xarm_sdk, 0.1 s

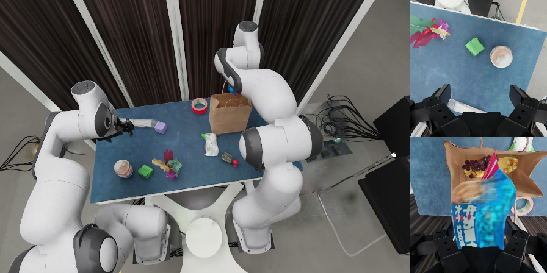R 631 -240 358, 16 -1 -99, -5 100 -2, 68. L 354 319 350, 0 0 -100, -24 97 0, 84. Camera -133 -22 1202, 47 -3 -88, -9 -100 -2
right.set_servo_cartesian([631.0, -239.6, 357.7, -178.8, 9.2, -177.0])
right.set_gripper_position(683)
left.set_servo_cartesian([354.1, 319.4, 349.5, 179.9, 0.0, -166.0])
left.set_gripper_position(838)

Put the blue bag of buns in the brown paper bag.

right.set_servo_cartesian([614.8, -241.8, 357.7, -178.4, 19.4, -177.5])
right.set_gripper_position(684)
left.set_servo_cartesian([354.3, 319.5, 349.7, 179.9, 0.0, -166.0])
left.set_gripper_position(837)
